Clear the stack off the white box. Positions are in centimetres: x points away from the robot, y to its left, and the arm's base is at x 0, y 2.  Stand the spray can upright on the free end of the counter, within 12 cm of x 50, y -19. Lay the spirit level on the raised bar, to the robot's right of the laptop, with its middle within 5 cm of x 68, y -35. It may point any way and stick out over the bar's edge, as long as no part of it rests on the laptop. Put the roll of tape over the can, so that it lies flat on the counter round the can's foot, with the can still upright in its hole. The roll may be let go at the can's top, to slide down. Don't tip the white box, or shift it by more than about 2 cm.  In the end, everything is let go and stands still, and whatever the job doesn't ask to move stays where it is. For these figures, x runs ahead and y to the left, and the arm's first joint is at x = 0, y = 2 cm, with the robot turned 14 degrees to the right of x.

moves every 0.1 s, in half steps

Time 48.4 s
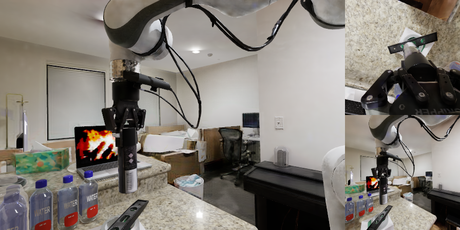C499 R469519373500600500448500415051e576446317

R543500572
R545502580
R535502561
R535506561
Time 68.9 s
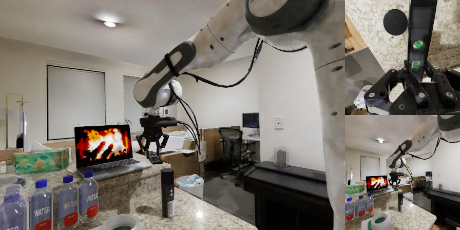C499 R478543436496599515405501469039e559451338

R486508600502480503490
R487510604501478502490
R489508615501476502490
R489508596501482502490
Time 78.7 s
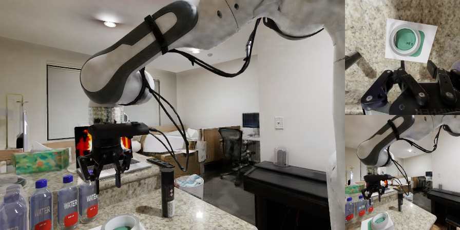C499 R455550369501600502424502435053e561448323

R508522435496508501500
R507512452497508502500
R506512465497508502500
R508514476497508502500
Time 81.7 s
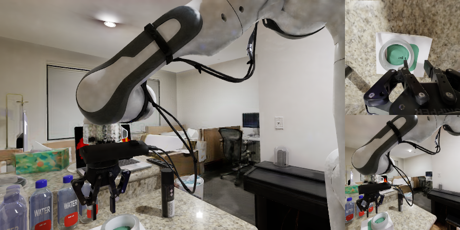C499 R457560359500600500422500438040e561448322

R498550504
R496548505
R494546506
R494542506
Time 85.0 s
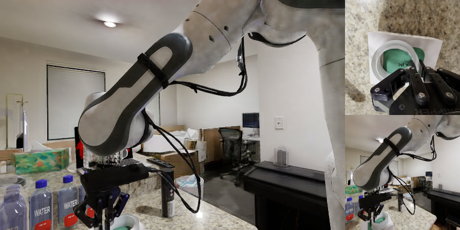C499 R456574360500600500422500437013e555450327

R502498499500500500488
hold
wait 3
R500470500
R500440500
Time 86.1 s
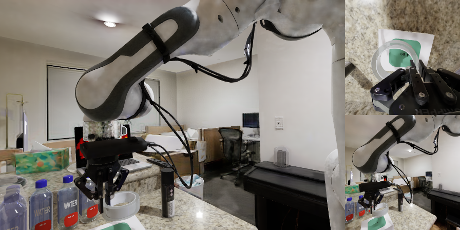C499 R457555363501600501421502438013e561448323

R546384559
R550420570
R550448573
R534474552
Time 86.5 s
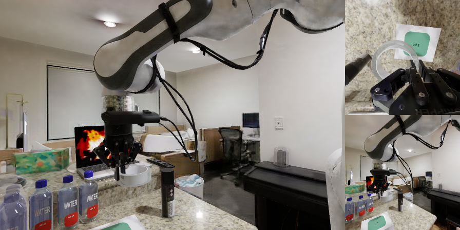C499 R464541374501600502421502439013e568447320

R532486553
R536492558
R542492568
R534494556
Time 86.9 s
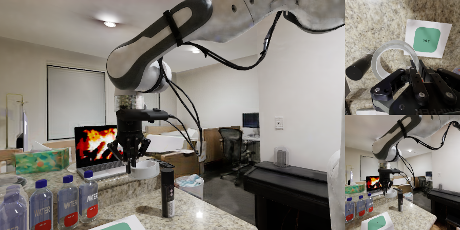C499 R469540383501600501421501439013e569447321

R537494560
R537496564
R541498574
R533498562
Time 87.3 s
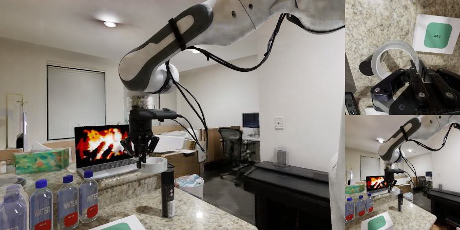C499 R475540393500600500421501439013e569447323

R534500564
R532504563
R530506564
R526506562
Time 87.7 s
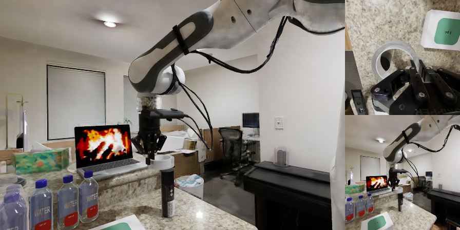C499 R481540402500600500421500439013e570447324

R516506547
R511506538
R509508532
R508508531
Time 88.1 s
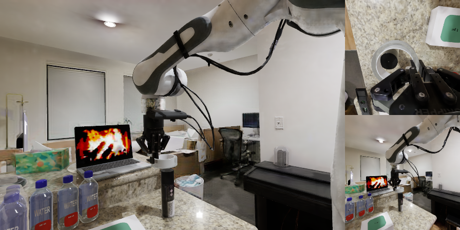C499 R483541407500600500421500439013e569447326

R510508529
R509508528
R507508529
R507508529
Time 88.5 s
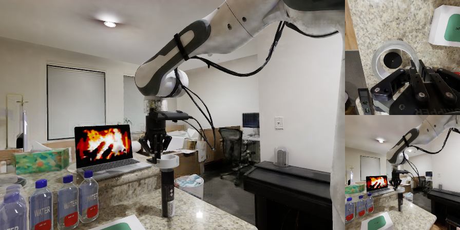C499 R485541409500600499421500439013e568447327

R506508527
R503506522
R499504520
R497504517
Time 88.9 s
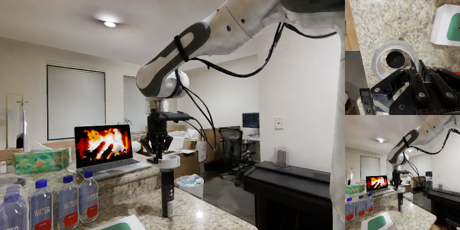C499 R486542411501600499421500439013e568447328

R497504514
R497504514
R497504514
R496502512
R497502509
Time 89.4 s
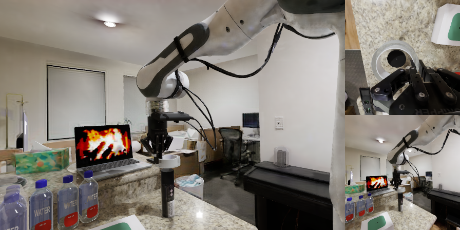C499 R486542412501600499422500438013e568447328

R494502506
R495502503
R496500501
hold
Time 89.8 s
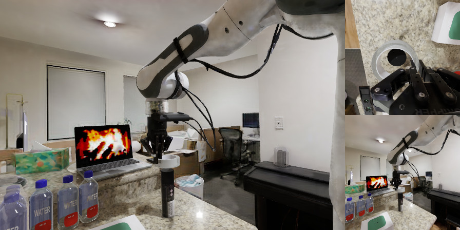C499 R486542413500600499422500437013e567447329

hold
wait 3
R502514499
R503524498
R503532498
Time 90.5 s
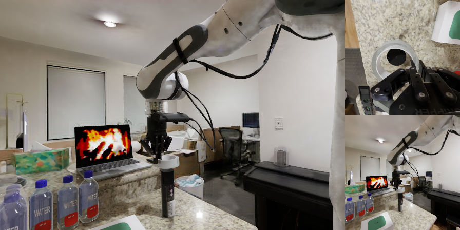C499 R485543413500600500422500437013e567448329

R506536494
R506530494
R506526494
R506524494
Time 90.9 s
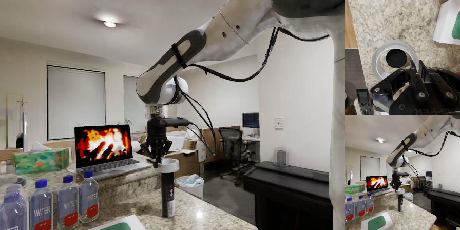C499 R485547413500600500422500437013e566448330

R507524493
R507526493
R507522493
R507516493
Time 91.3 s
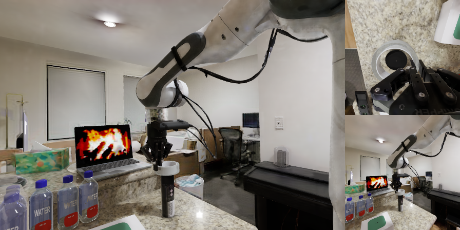C499 R485549413500600500422500437013e565448330

R506512494
R506508494
R506508494
R506506494
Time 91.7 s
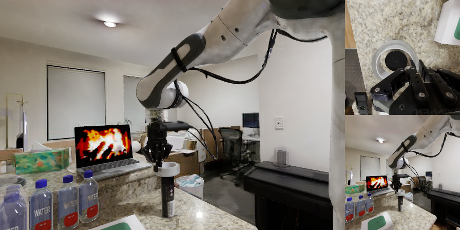C499 R486550413500600500422500437013e565448330

R506504494
R504500495
R502496496
R502494496
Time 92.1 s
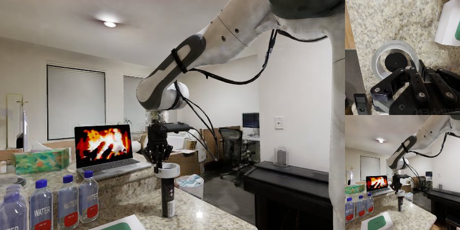C499 R486551413500600499422500437013e565448330

R502494496
R502496496
hold
hold
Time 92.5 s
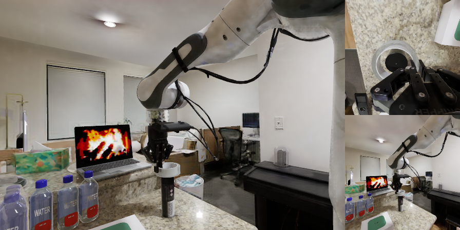C499 R486550412500600500422500437013e566448330

hold
hold
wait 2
R498500501500500500540
R498500501500500500540
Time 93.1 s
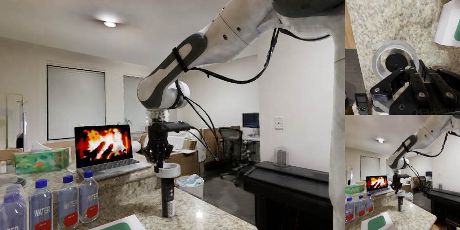C499 R486550412500600500422500437019e566448330

R498500501500500500540
R498500501500500500538
R498500501500500500530
R498500501500500500521
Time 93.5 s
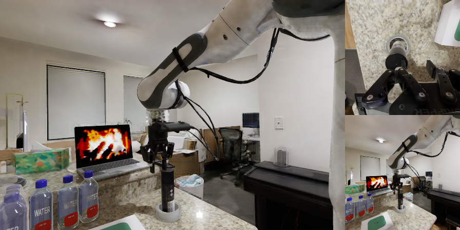C499 R486550412500600500422500437054e566448330

R498500501500500500512
hold
hold
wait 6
R498470501
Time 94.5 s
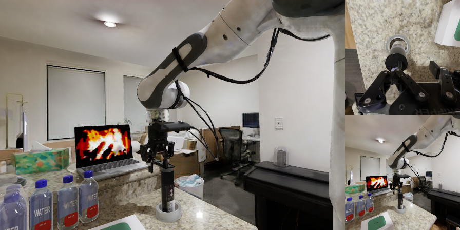C499 R486550412500600500422500437062e566448329

R498440501
R500412500
R506396494
R509420492
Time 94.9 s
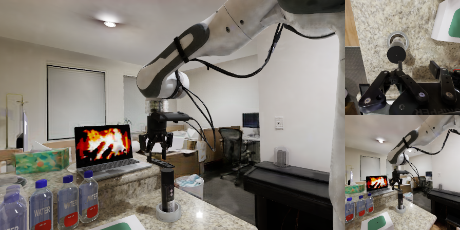C499 R485540413498600502422499437062e568447328

R509452492497502495500
R509482492496502493500
R509498492496502493500
R508502495496502493500
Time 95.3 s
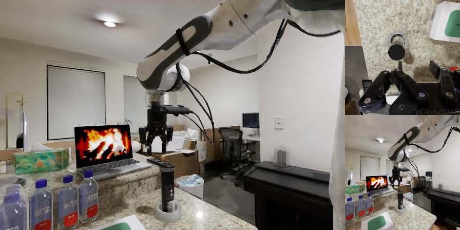C499 R485535413498600501422499437062e569447327

R508502495496502493500
R506500498
hold
R501500504
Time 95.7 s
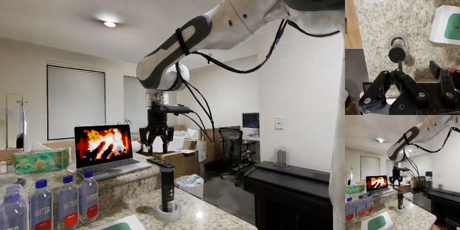C499 R486535412500600500422500438062e569447327

R498500504
R499502503
hold
hold
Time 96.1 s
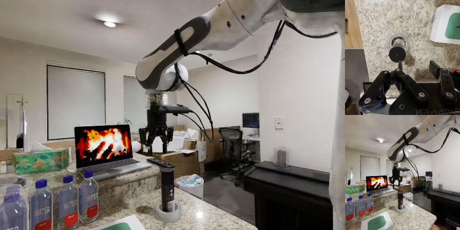C499 R486536412501600500422501438062e568447327

hold
hold
hold
hold
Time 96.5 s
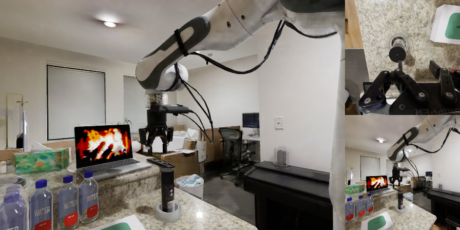C499 R486536412501600500422501438062e568447327

hold
hold
hold
hold
